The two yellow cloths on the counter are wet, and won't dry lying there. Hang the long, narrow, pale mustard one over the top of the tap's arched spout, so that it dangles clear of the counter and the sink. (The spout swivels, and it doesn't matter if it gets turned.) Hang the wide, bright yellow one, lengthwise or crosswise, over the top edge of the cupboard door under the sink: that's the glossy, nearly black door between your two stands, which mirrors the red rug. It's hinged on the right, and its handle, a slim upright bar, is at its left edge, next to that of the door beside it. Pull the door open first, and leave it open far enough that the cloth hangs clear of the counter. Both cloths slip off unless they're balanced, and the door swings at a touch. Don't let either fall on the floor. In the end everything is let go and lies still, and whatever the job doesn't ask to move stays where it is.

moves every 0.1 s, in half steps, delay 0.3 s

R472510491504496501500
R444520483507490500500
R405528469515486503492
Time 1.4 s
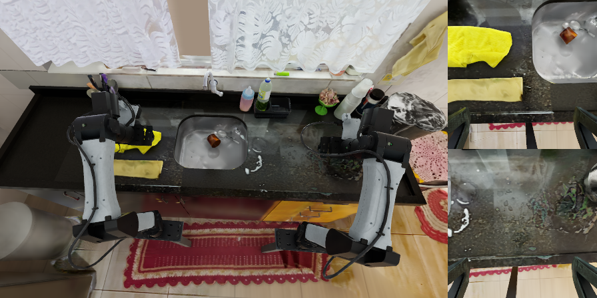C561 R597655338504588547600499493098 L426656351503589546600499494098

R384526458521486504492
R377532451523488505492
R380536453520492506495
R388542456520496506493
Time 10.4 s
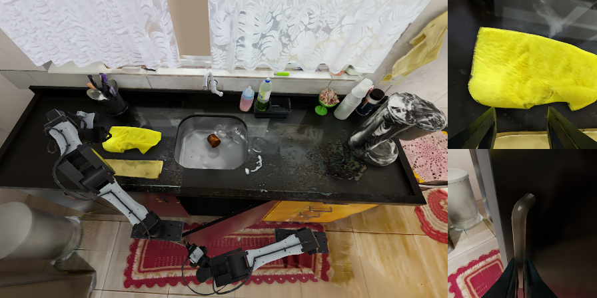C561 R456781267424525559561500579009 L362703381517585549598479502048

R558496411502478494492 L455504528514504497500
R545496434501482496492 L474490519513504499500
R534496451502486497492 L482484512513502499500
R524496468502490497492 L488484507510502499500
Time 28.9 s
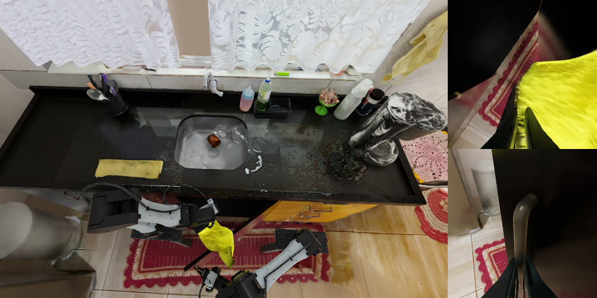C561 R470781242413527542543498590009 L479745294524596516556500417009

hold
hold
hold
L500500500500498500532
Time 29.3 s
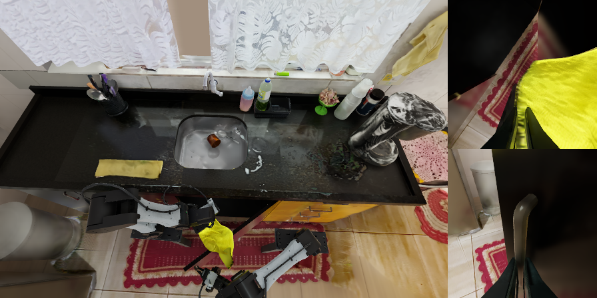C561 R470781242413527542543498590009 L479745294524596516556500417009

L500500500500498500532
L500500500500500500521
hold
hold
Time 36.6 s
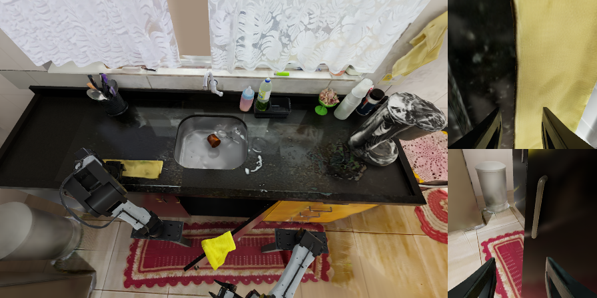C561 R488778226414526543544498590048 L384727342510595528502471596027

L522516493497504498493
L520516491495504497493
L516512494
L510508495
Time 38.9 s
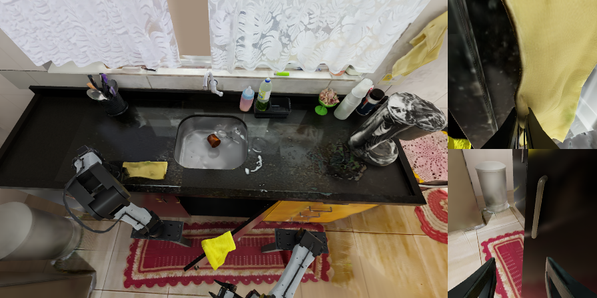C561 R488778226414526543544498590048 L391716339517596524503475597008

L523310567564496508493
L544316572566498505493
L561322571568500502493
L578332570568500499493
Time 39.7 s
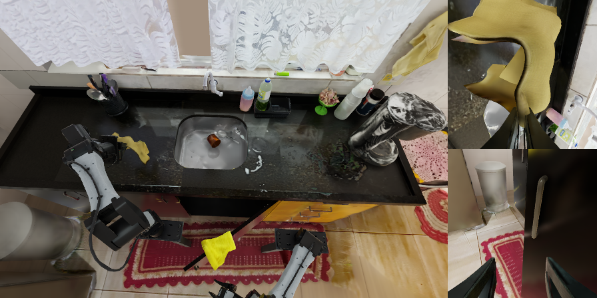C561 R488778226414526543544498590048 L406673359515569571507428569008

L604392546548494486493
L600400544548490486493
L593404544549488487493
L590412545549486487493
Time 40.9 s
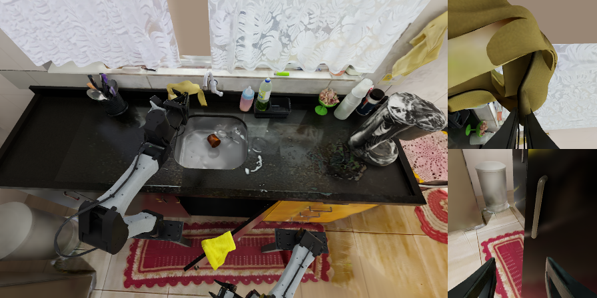C561 R488778226414526543544498590048 L470638388533490594497401490008

L508406594534488491493
L491406566530490494493
L487416546526492493493
L476420525523492494493
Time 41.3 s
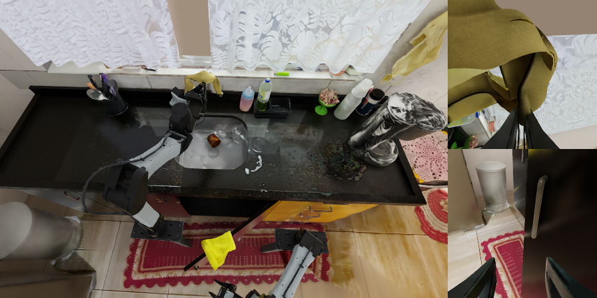C561 R488778226414526543544498590048 L483641405532480593495402480008

L471420512522492495493
L466422504519492496493
L467420503519492496493
L467420503520492494493
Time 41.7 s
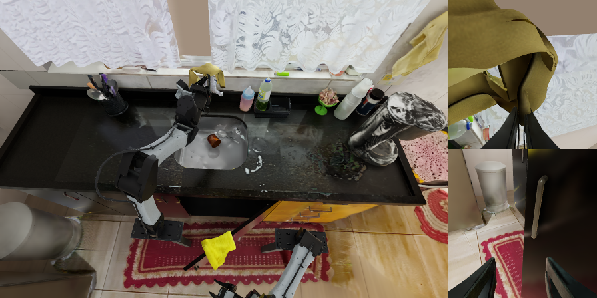C561 R488778226414526543544498590048 L487640412531476592494403476008

L467420503520492494493
L473436501517494497493
L485460497508496498493
L493478496
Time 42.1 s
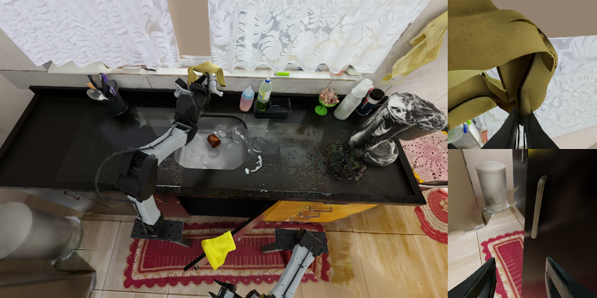C561 R488778226414526543544498590048 L485637413530473592494404473008

L496482495
L496486495
L496488495
L496490495
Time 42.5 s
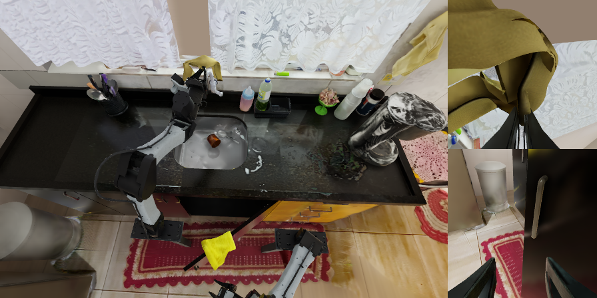C561 R488778226414526543544498590048 L483632414528469591494405469008

L498490496
L498490496
L498492496
L498492496
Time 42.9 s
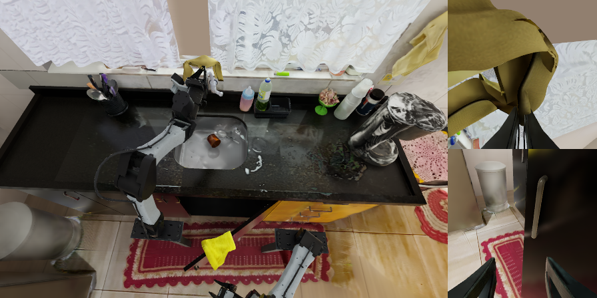C561 R488778226414526543544498590048 L483631414528468591494405469008

hold
hold
hold
hold
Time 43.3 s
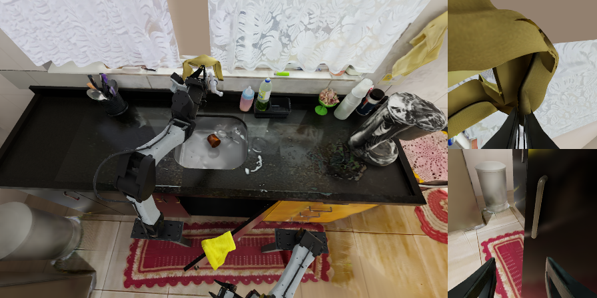C561 R488778226414526543544498590048 L483630413527467590493406468008

hold
hold
hold
hold
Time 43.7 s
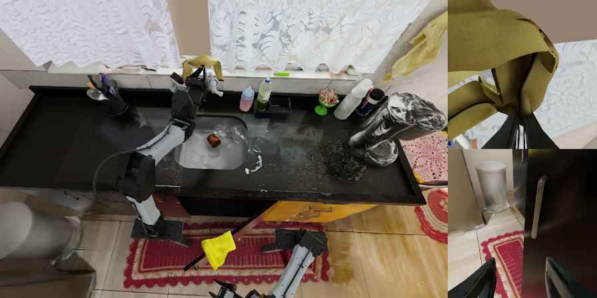C561 R488778226414526543544498590048 L483630413527467591493405468008

hold
hold
hold
hold
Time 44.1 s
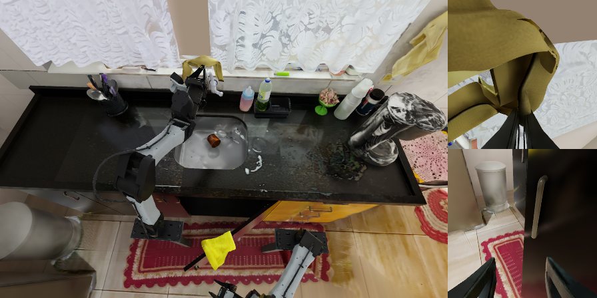C561 R488778226414526543544498590048 L483630413527468591493405468008

hold
hold
hold
hold
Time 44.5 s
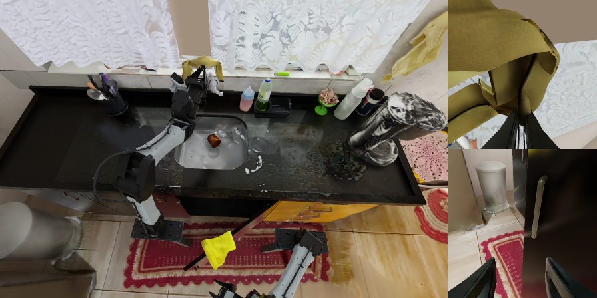C561 R488778226414526543544498590048 L483630413527468591493405468008

hold
hold
hold
hold
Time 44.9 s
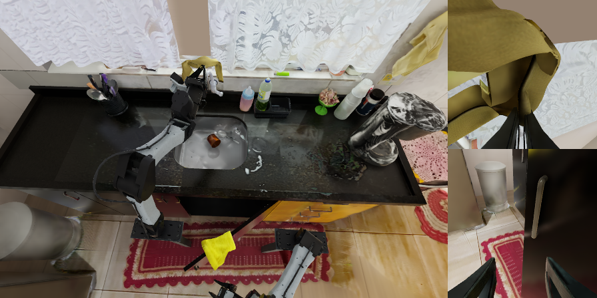C561 R488778226414526543544498590048 L483630413527468591493405468008

hold
hold
hold
hold
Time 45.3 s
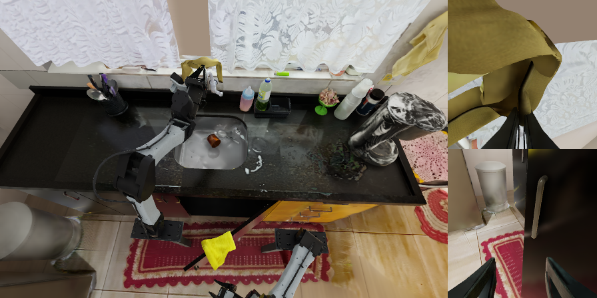C561 R488778226414526543544498590048 L482630413527468591493405468008

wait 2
L503502517
L506504535
L511508564
L517534587
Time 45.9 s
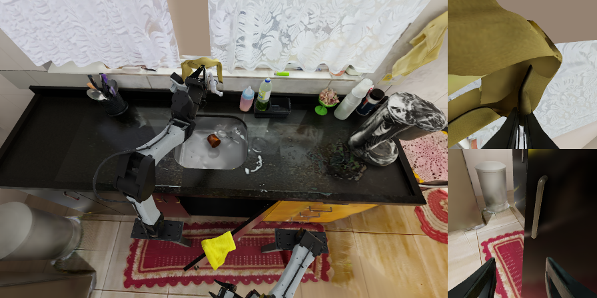C561 R488778226414526543544498590048 L482629413527467590493406468008

L523550601492502505493
L525550600492502505493
L526552584492504505493
L523558570492506505493
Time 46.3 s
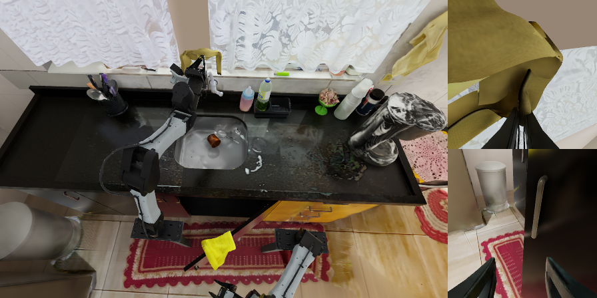C561 R488778226414526543544498590048 L482626424525465590493406465008

L520572549488506504493
L519586536484506506493
L516592515480506506493
L513594502477506506493
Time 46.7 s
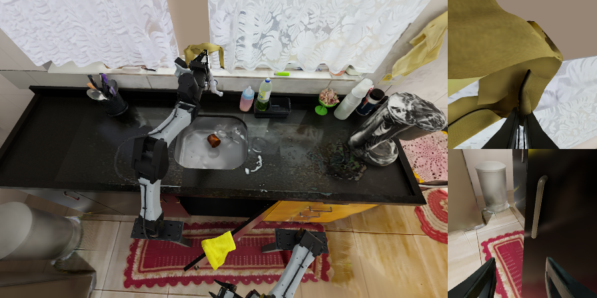C561 R488778226414526543544498590048 L484629434524466591493406467008

L512600486474506507493
L507586471477506506493
L503552454482504505493
L505552453480504506493
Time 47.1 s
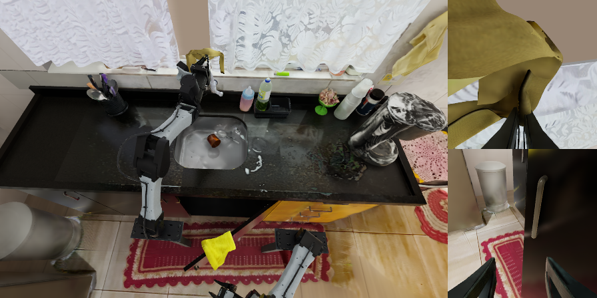C561 R488778226414526543544498590048 L484638436525474593494403474008

L506548454480504506493
L506536454483504503493
L506526458486504503493
L510526463489504502493
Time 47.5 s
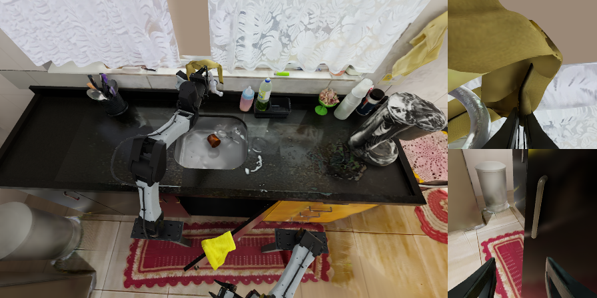C561 R488778226414526543544498590048 L483647431526484595497401485008

L513524473492504502493
L516526482492504502493
L517526485493504503493
L519524486494504501493
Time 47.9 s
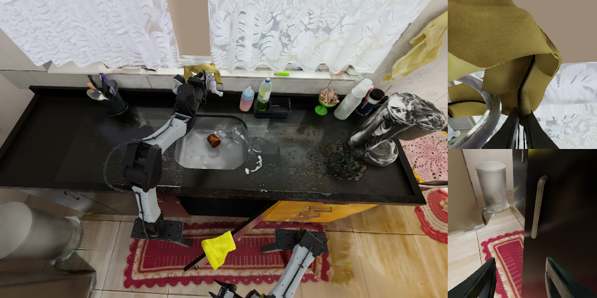C561 R488778226414526543544498590048 L481648426526490596498401490008

L519522486494504501493
L519522486494504501493
L515516488
L509510494
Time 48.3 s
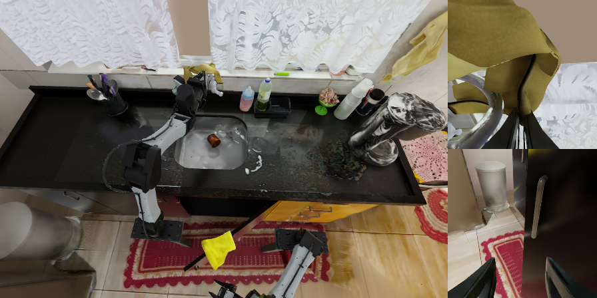C561 R488778226414526543544498590048 L481649426526491596498400491008

L502504497
hold
hold
hold
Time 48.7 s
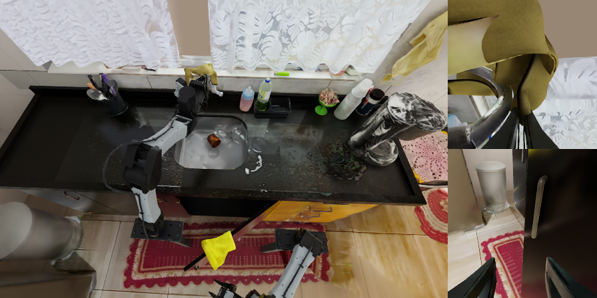C561 R488778226414526543544498590048 L483651424528493596498400493008

hold
hold
hold
hold
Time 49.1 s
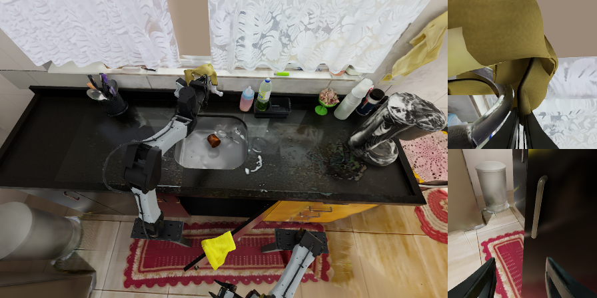C561 R488778226414526543544498590048 L483651424528493596498400493008

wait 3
L503498499499500487493
L506498499496500476493
L508496498494500465493
L507496500493500460493
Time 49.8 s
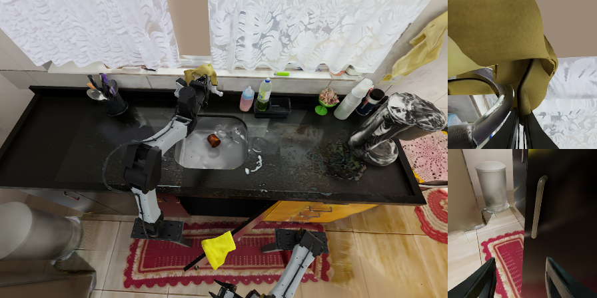C561 R488778226414526543544498590048 L483651424528493596498400493008

L506498502494500462493
L505500503495500468493
L503502502497500479493
L502504504498500489493
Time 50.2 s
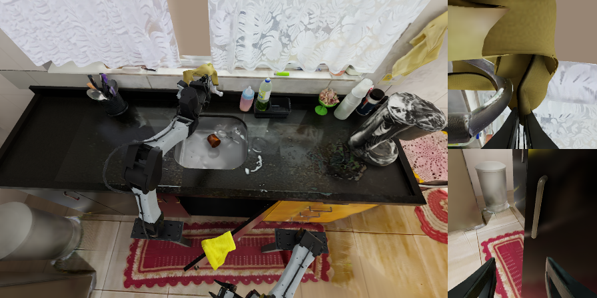C561 R488778226414526543544498590048 L484650424526491596480402496008

L501506506499500494493
L501506506
L501506506
L501506506
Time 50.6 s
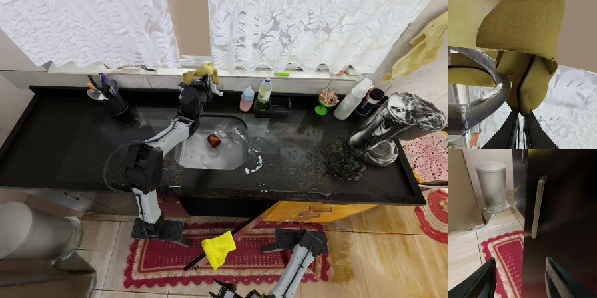C561 R488778226414526543544498590049 L484649423525490596473404498008

L502508504
L502508504
L501510506
L502510504
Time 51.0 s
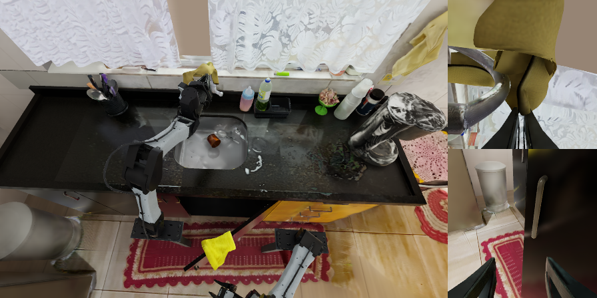C561 R488778226414526543544498590049 L484649423525490596471404497008

L502510504
L502510504
L502508504
L502506504
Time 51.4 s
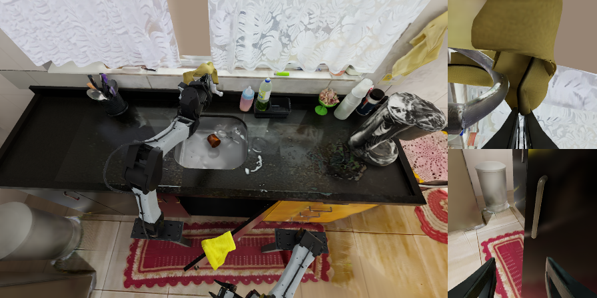C561 R488778226414526543544498590049 L484649423525489596471404497008

hold
hold
L500496500
L500496500
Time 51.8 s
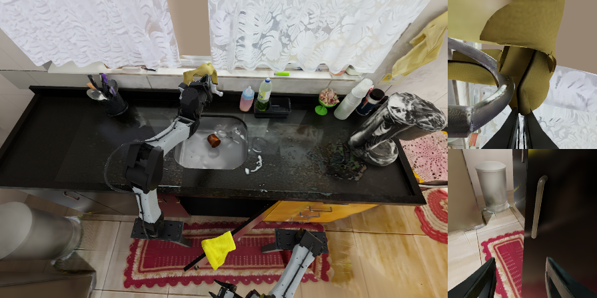C561 R488778226414526543544498590049 L485651424525491596471404498008

L500496500
L500496500
L500496500
L500496500
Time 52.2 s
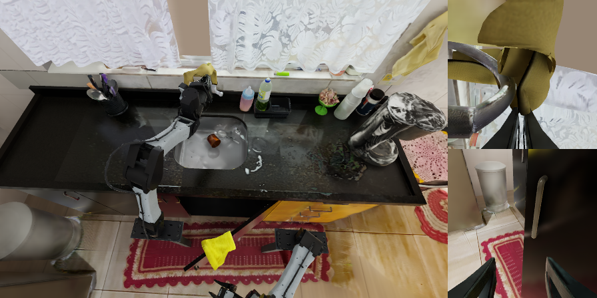C561 R488778226414526543544498590049 L485651424525491596471404498008

L500496500
L500496500
L500492500500500500514
L500488500500500500505
L498484496500500500512
L498486492500500500506
L495486482500500500507
L493486471
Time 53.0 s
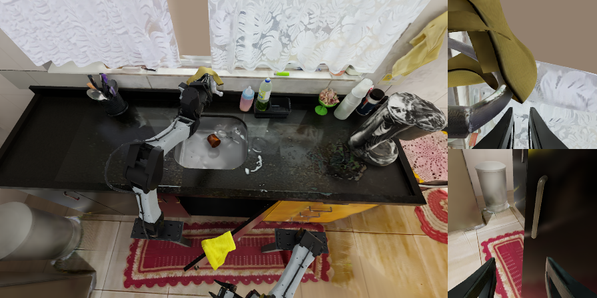C561 R488778226414526543544498590049 L485650424525491596471404498017

L491488456
L484488440
L480480428503498499509
L476476420504496498509
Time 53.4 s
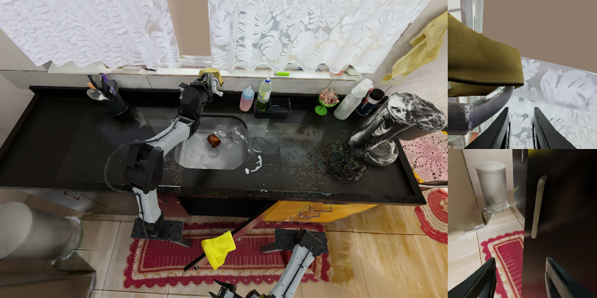C561 R488778226414526543544498590049 L485651422526492596472404499023

L473476406503496499519
L469478394503496499515
L469478398503496499516
L470480411503496499509
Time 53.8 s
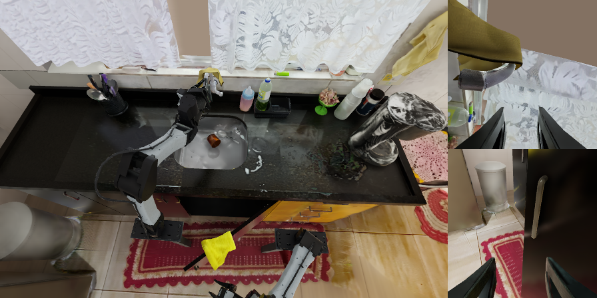C561 R488778226414526543544498590049 L484650413526492596472404499036

L473490435502496501508
L478502452
L484510470
L486512481
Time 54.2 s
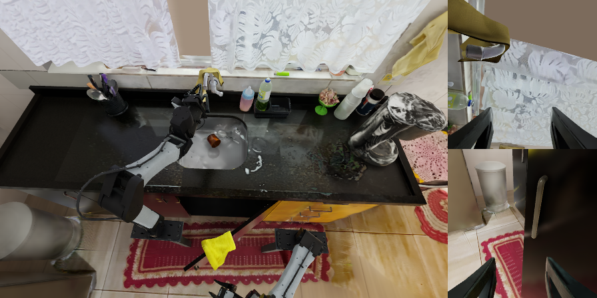C561 R488778226414526543544498590049 L481645397526489596470405497057

L487510487
L487508487
L489508488
L489508488
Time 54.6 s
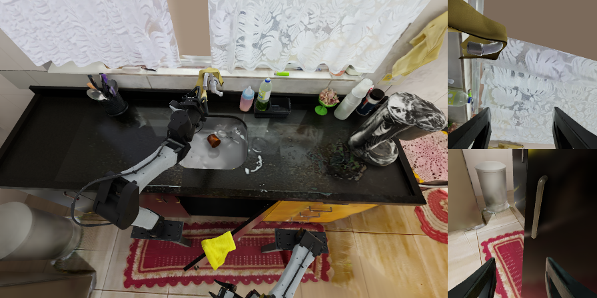C561 R488778226414526543544498590049 L480645395526489596470405497059

L489504491
L494502494
L497504498
hold
hold
